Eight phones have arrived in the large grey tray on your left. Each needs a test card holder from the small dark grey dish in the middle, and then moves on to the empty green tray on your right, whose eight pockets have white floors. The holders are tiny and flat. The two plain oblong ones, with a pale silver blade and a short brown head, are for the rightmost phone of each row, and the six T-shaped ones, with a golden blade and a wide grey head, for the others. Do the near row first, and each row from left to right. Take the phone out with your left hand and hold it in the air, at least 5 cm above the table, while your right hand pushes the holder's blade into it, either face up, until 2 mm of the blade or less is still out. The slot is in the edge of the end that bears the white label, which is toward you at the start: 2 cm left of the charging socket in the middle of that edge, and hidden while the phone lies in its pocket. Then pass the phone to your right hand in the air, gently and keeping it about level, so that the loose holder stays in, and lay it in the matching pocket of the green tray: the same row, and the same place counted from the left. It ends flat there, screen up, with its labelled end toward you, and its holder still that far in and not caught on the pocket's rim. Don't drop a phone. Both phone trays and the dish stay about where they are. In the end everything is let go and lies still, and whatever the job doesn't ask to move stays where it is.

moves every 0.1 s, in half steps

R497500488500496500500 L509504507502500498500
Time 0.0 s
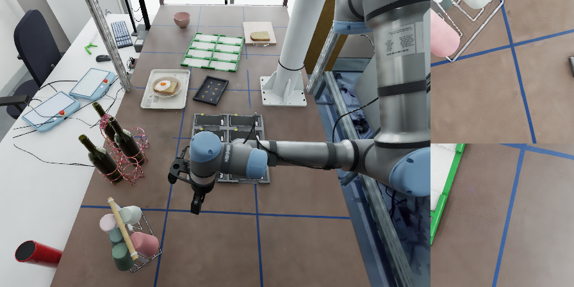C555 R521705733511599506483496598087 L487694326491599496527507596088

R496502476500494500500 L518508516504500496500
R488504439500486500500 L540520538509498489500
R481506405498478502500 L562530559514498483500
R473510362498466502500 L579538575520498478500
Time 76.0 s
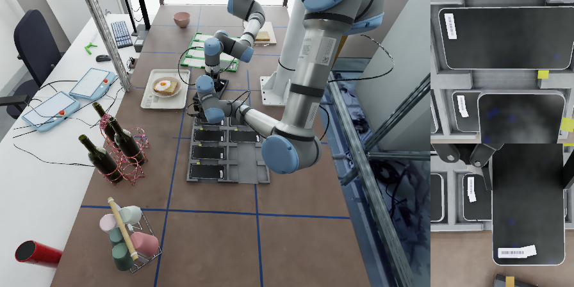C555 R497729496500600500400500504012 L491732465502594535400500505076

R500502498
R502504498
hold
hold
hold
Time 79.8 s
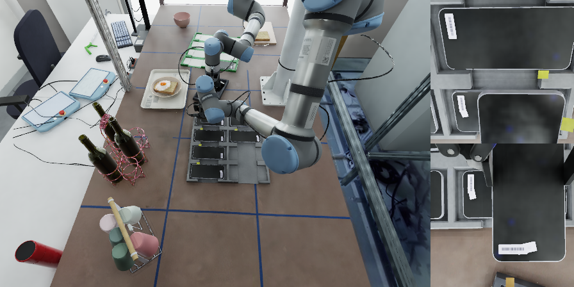C555 R497729498500600500400500504012 L491732465502594535400500505076

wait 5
R499500494
R501500490
R501500484
R500500480
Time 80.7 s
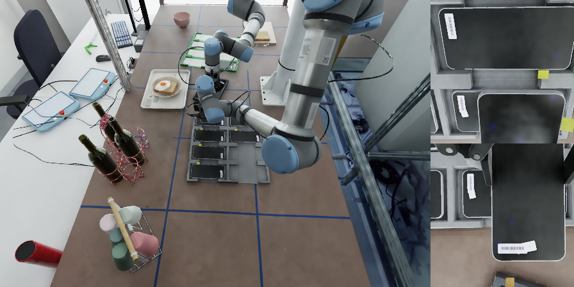C555 R497729497500600501400500504012 L491732465502594535400500505076

R500500482
R501500486
R503500490
R503500494
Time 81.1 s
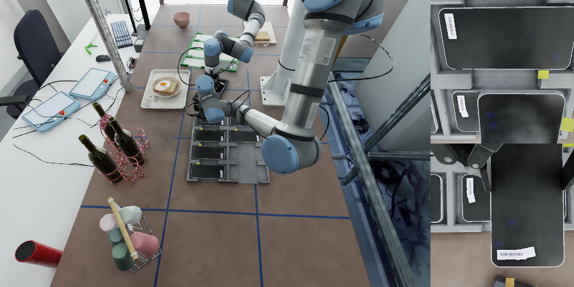C555 R497729496501600500400500504012 L491732465502594535400500505076

R504500496
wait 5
R498500498
R498498496
R497498492
R497500490
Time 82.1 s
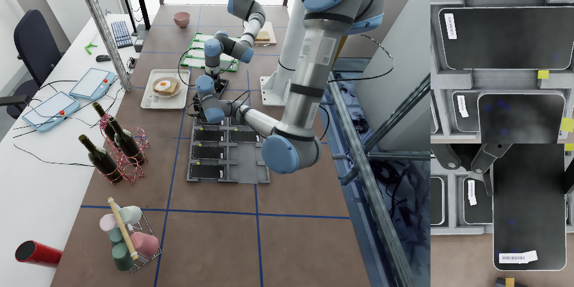C555 R497729495500600500400500504012 L491732465502594535400500505076

R499500488
R499500488
R499500486
R499500488
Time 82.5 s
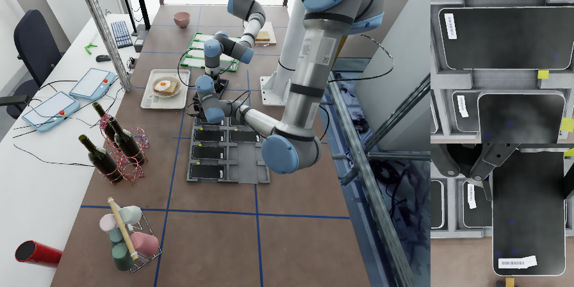C555 R497729494500600500400500504012 L491732465502594535400500505076

R499500490
R499500494
R500500496
hold
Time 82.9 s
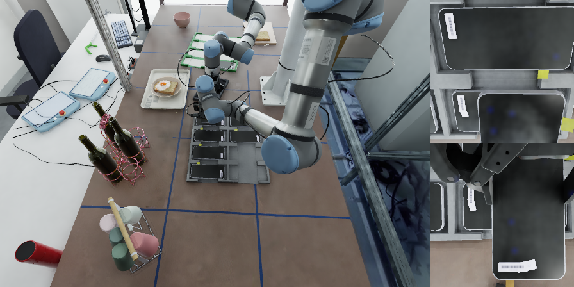C555 R497729493500600500400500504012 L491732465502594535400500505076

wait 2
R499500494
R499500490
R501500486
R501500484
R501500488
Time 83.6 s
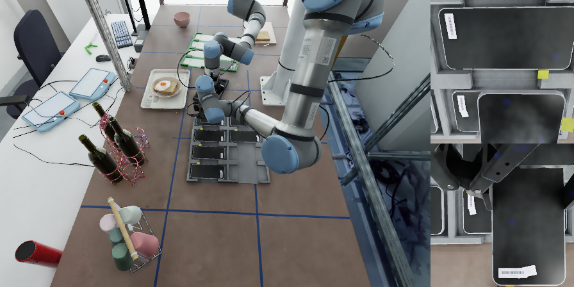C555 R497729491500600500400500504012 L491732465502594535400500505076

R499500492
R500500496
hold
R500500498498500500540
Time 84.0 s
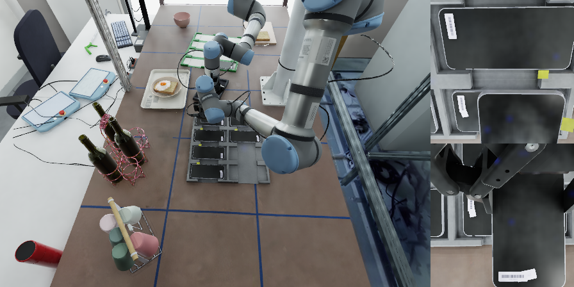C555 R497729490500600500400500504012 L491732465502594535400500505076

R500500498498500500540
R500500500500500500540
R500500502500500500540
R501502512498500500540
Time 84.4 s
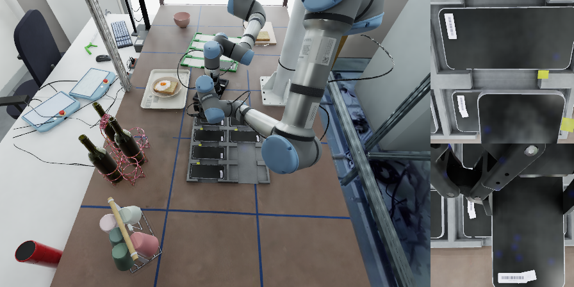C555 R497729490500600500400500504046 L491732465501594535400500505076

R500502520498500500540
R496504520484500501536
R490506519470500503536
R481508514450500503525
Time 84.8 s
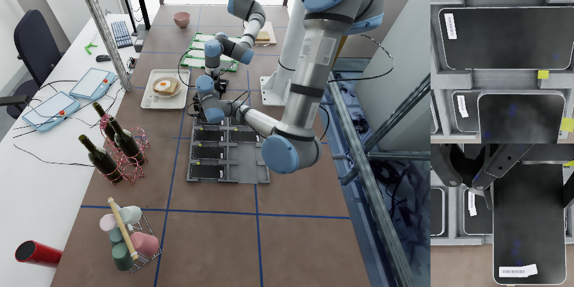C555 R497730492500600494400500504082 L491732465501594535400500505076

R473510513436500504510
R473508509432500504500
R473506509434500504500
R479504508446500503500
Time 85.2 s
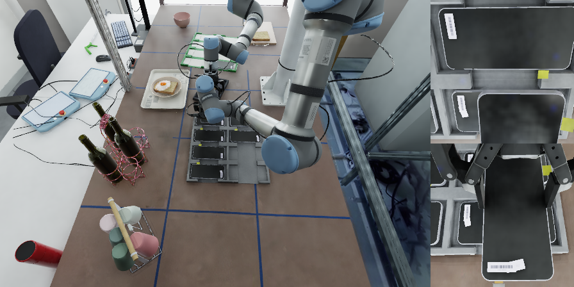C555 R494731492498595468400499504088 L491732465501594535400500505076

R485502507460500502500
R489500507474500500500
R493502507486500499500
R495502507492500501500
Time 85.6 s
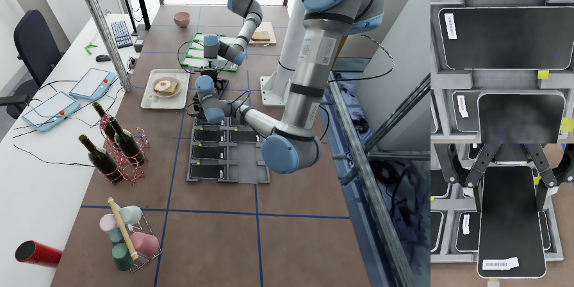C555 R493731493497589455400499504088 L491732465502594535400500505076

R494502505
R496502504
R496502504
R496502504
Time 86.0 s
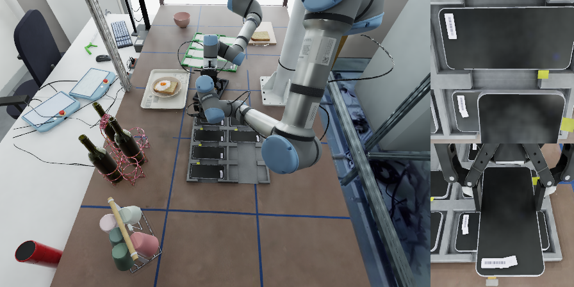C555 R492731493497589454400498504088 L491732465502594535400500505076

hold
hold
hold
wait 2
R504498498508500499460
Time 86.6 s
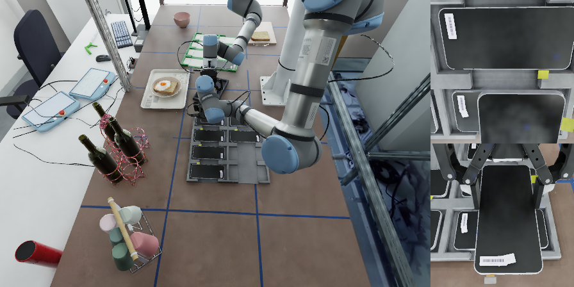C555 R492731493497589454400498504088 L491732465502594535400500505076

R508496497516500499460
R514492497534500497460
R522486494548498496490
R528486495560498494460
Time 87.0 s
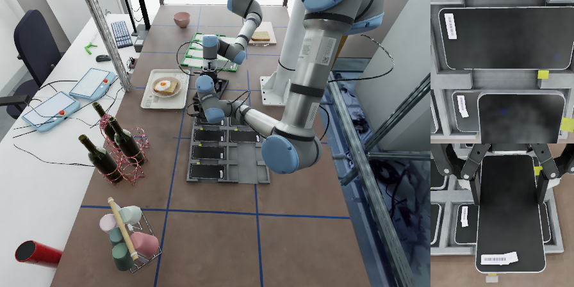C555 R493732494498594466400500504053 L491732465502594535400500505076

R530484497568498494462
R530484495562498496473
R526488494556500497473
R519490488538500498484
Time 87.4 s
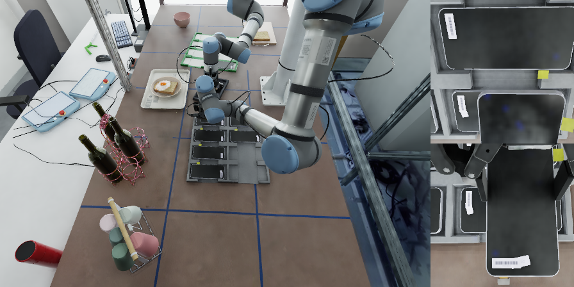C555 R496730494501600491400501504021 L491732465502594535400500505076

R512492483524500500500
R508494481512498499500
R504496480506498499500
R504498484
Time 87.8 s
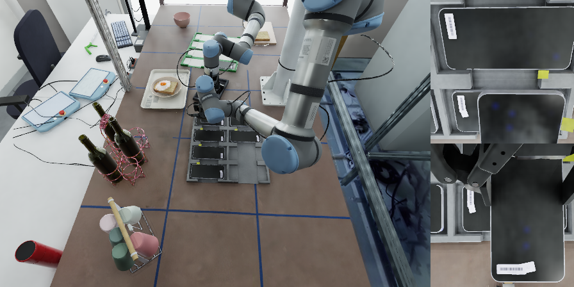C555 R497729492501600499400501504020 L491732465502594535400500505076

R503498488
R503498492
R503498494
R503498494500500502491
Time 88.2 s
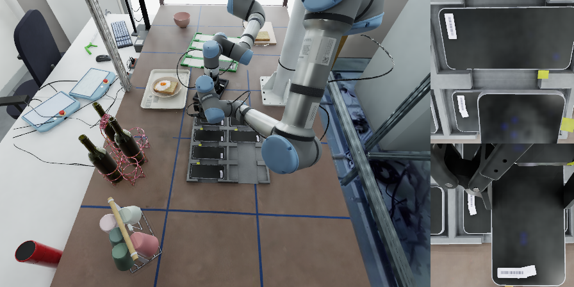C555 R497729491501600499400501503020 L491732465502594535400500505076

R501500494500500502491
R502500496500500500491
hold
hold
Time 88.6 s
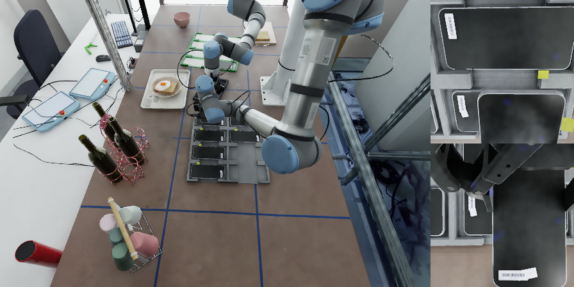C555 R497729491501600499400501503011 L491732465502594535400500505076

hold
R500498500
hold
hold
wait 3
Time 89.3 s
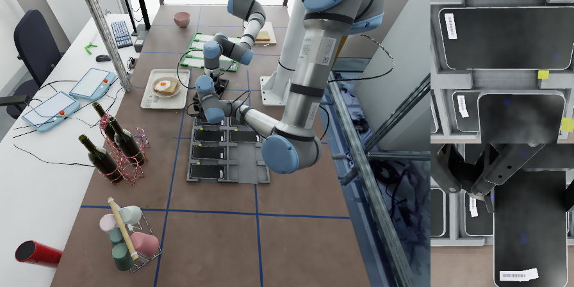C555 R497729491501600499400502503011 L491732465502594535400500505076

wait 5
R500500498
R500500496
R500500496
R500500496
hold
hold
R500502498500500502540
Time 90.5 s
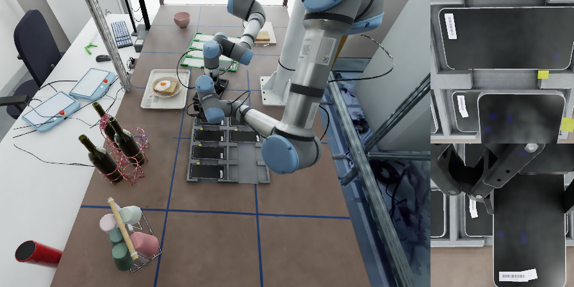C555 R497729490502600499400502503011 L491732465502594535400500505076

R500502498500500502540
R500502498500500502540
R502502500500500500540
R503502508498500500540
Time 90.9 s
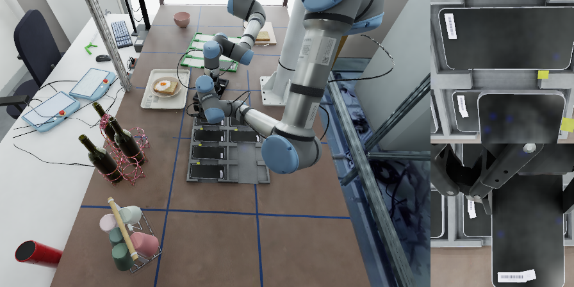C555 R497729490501600499400501504046 L491732465502594535400500505076

R502502518498500500540
R498504518484500499536
R492506519470500501536
R483508516450500501525
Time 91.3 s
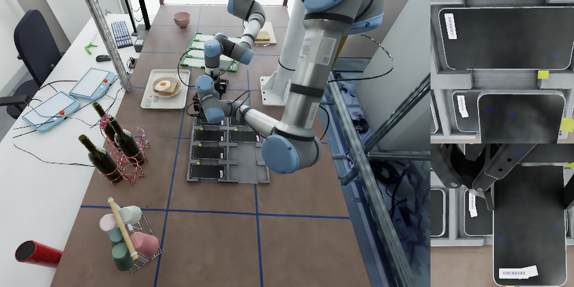C555 R497730491500600494400500503082 L491732465502594535400500505076

R473508515436500502510
R473508511432500502500
R475508510434500502500
R481504510446500501500
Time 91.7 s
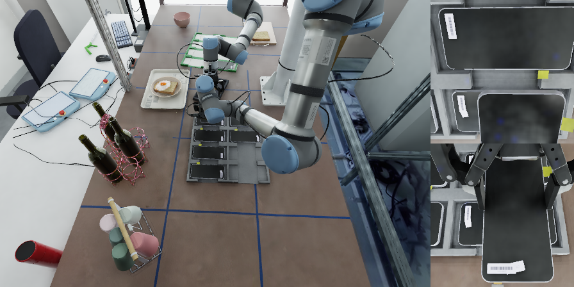C555 R494731492499594467400500504088 L491732465502594535400500505076

R485502509460500500500
R489502509474500500500
R493502509486500499500
R495502509492500499500
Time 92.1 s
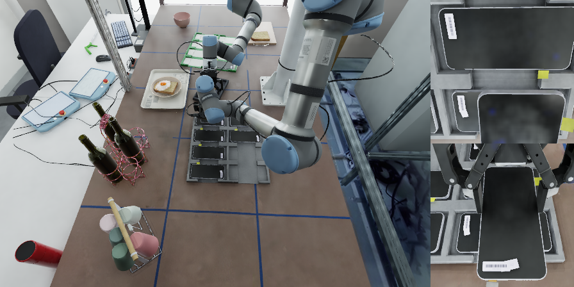C555 R493731492498589455400500503088 L491732465502594535400500505076

R497502508
R497502508
R497500506
R498500504
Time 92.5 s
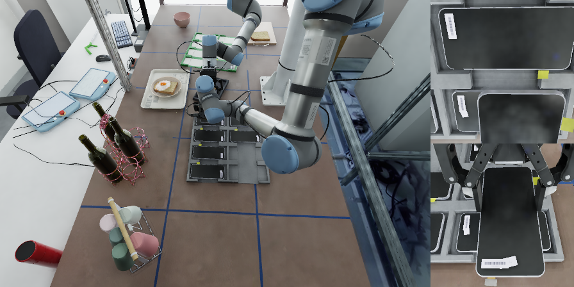C555 R492731493499588453400501503088 L491732465502594535400500505076

hold
hold
hold
hold
R504498500508500501460
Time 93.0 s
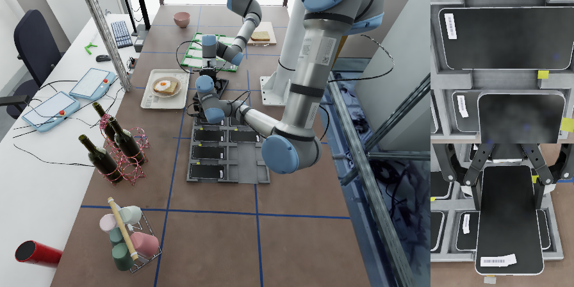C555 R492732493499589454400501504088 L491732465502594535400500505076

R506496497516500501460
R514492497534500501460
R520490494548500500490
R528488495560500498460
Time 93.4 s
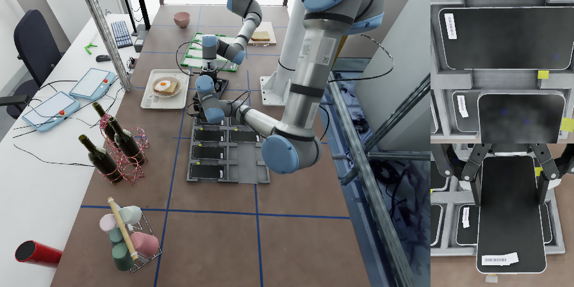C555 R493732494499594465400501504053 L491732465502594535400500505076

R530486497568498498462
R528484493562498498473
R525486492556498499473
R519490488540498500484
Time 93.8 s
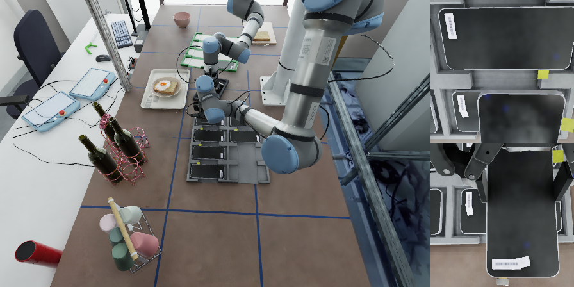C555 R496730493500600491400501504021 L491732465502594535400500505076

R513492485526498500500
R508496481514500501500
R504498480506500501500
R502498484
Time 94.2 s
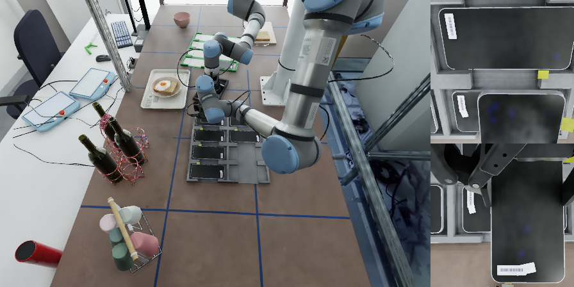C555 R497729492501600499400501504020 L491732465502594535400500505076

R503500488
R503500492
R503500494
R503500494500498500491
